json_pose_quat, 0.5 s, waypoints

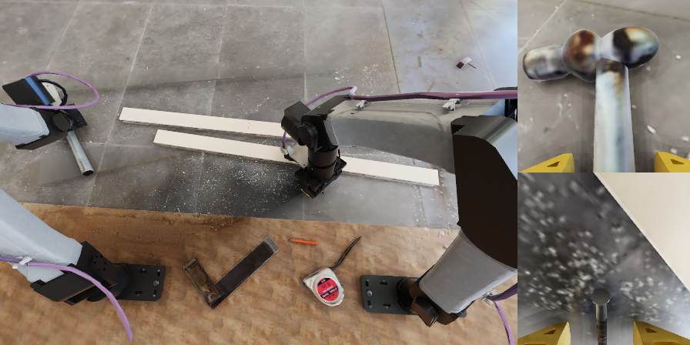R 237 -135 13, -16 -14 -98, 68 -73 0, 31. L 416 594 18, 50 61 -62, 60 -76 -26, 39. Camera 54 -4 577, 35 3 -93, 4 -100 -2
{"right": {"position": [0.237, -0.135, 0.013], "rotation": [0.038, 0.925, 0.365, -0.099], "gripper": 0.031}, "left": {"position": [0.416, 0.594, 0.018], "rotation": [0.249, -0.867, -0.242, -0.358], "gripper": 0.039}}

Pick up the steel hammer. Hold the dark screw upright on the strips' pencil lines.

{"right": {"gripper": 0.000}, "left": {"position": [0.417, 0.595, 0.018], "rotation": [0.248, -0.868, -0.238, -0.359], "gripper": 0.000}}
